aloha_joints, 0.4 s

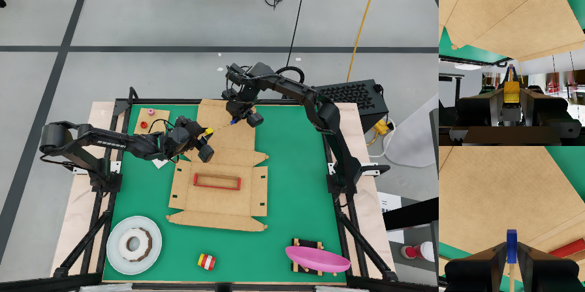R joints -37 133 120 -72 -24 -75, 227 -44 112, -27 32 -91, -77 -64 0, 11. L joints 9 87 44 14 -28 -14, 142 60 167, 58 -69 -43, 77 64 1, 22. Camera -284 9 1012, 40 1 -91, 1 -100 -1
[0.156, 1.513, 0.767, 0.249, -0.494, -0.244, 0.27, -0.642, 2.313, 2.101, -1.263, -0.421, -1.312, 0.14]

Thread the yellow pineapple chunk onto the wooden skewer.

[0.154, 1.494, 0.768, 0.227, -0.500, -0.249, 0.23, -0.645, 2.309, 2.096, -1.261, -0.421, -1.315, 0.00]
